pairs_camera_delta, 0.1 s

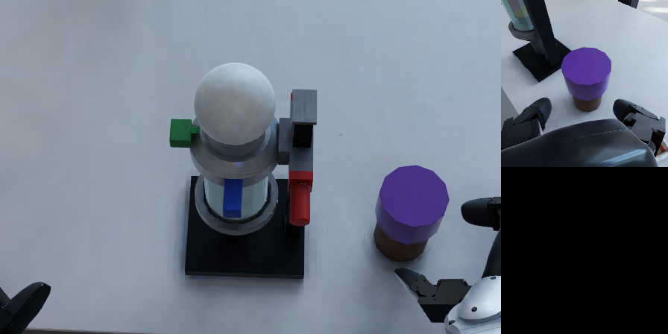R 163 64 875, -58 -21 79, 70 -61 36, 73, tips -18 32 128, -21 117 126, -50 35 57. L -190 56 774, 74 -67 9, -56 -54 63, 95, tips 16 26 124, 16 137 133, 44 38 56. Camera 863, 0 -46 -89

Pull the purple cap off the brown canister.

R: position x=+1 y=-5 z=-2 rotation rx=+0.6 ry=+0.7 rz=-0.3 grip=-3 thumb thumb_x=+0 thumb_y=+0 thumb_z=+0
